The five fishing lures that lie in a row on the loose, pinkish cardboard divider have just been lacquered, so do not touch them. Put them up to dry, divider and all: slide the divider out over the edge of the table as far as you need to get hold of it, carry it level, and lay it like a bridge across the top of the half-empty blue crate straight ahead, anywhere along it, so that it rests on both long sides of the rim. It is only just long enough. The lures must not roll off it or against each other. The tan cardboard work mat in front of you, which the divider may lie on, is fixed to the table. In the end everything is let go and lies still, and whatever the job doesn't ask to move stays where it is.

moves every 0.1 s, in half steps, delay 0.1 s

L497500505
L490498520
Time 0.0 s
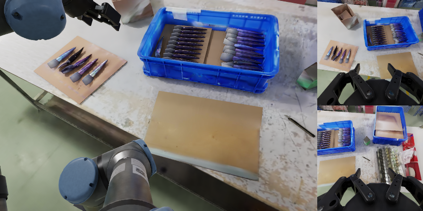C557 R622588302520588544592499461087 L451586375518587546593500463088

L479496543498502501500
L465496566497504503500
L454502589495506504500
L444510609495506504500
L436518629493506504500
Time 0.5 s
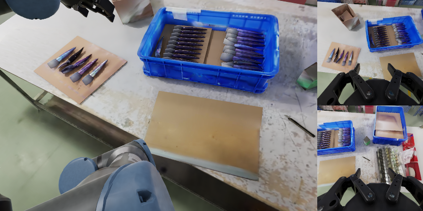C557 R622588302520588544592499461087 L445586388518588543592501461088

L426532645493506504500
L420548658493508504500
L415570668493508504500
L410590673491510505500
L411612675491510505500
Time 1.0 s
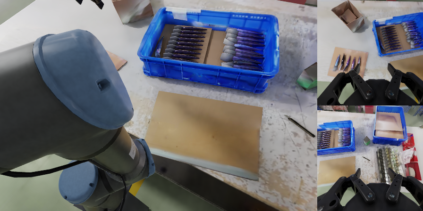C557 R622588302520588544592499461087 L427597423517591537590501456088

L412632671491510505500
L413652664491508505500
L419668654491510505500
L427680640491510505500
L434686623493510504500
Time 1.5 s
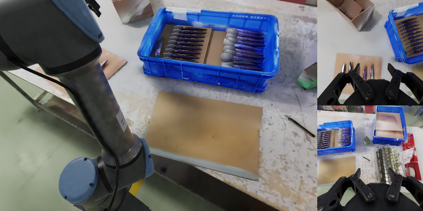C557 R622588302520588544592499461087 L408629460516594529586501449088

L441686606492508503500
L449682589494508502500
L456670571494508502500
L468652555495506504500
L473626540494504502500
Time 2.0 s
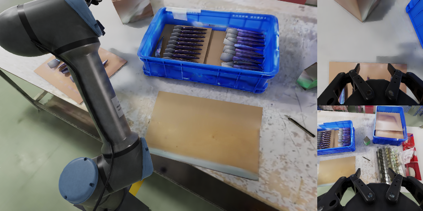C557 R622588302520588544592499461087 L396670482516596523582500443088

L482594527496504501500
L491558516
L494526508
L499508503
hold
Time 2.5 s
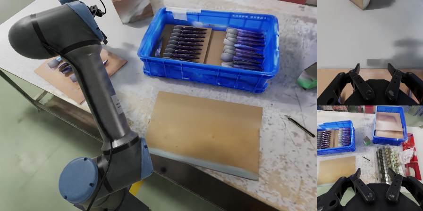C557 R622588302520588544592499461087 L393686486515597521581500441088

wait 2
L500508500
L500512500
L502522499
L502528499
L502522499
L503520501
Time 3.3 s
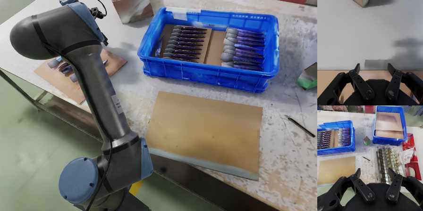C557 R622588302520588544592499461087 L393689487515597521581500441088

L502518499
L502516499
L502514499
L500514500
L499514498
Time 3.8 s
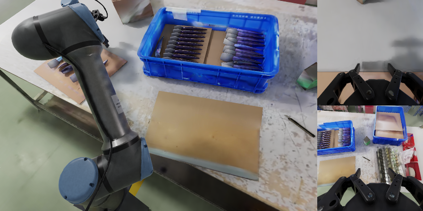C557 R622588302520588544592499461087 L393692487515597521581500441088

L496510495
L496508493
L493504492
L493500492
L492496490
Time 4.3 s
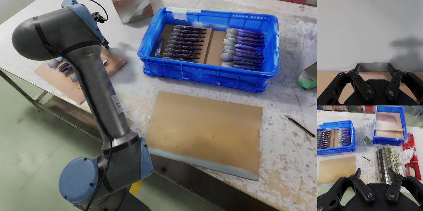C557 R622588302520588544592499461087 L393695485515597521581500441088

L493494492
L493496492
L494496494
L494496496
L494494496
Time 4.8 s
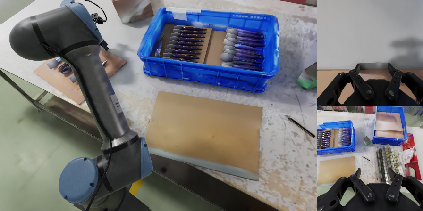C557 R622588302520588544592499461087 L392695483516597521581500441088

L494494496
L494494494
L494496496
L494496496
L495496497
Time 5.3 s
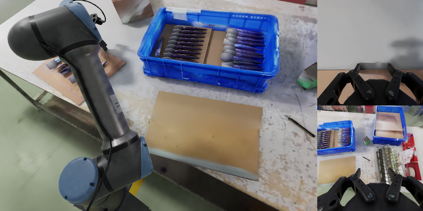C557 R622588302520588544592499461087 L391695482516597521581500441088

L494494496
L497496497
L496496495
L497496497
L494494496
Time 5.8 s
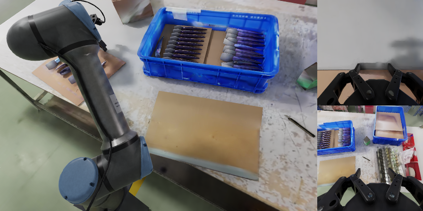C557 R622588302520588544592499461087 L390695481516597521581500441088

L494494496
L494496496
L497496497
L497496499
L497496499
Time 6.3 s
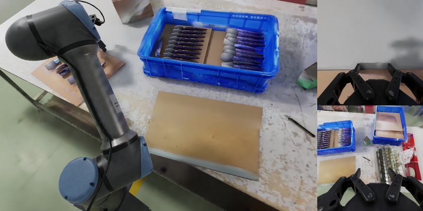C557 R622588302520588544592499461087 L389695481516597521581500441088

L497496499
L497496499
L498496501
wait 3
L497498499
L494498494
L489498485
L484500478
L483502474
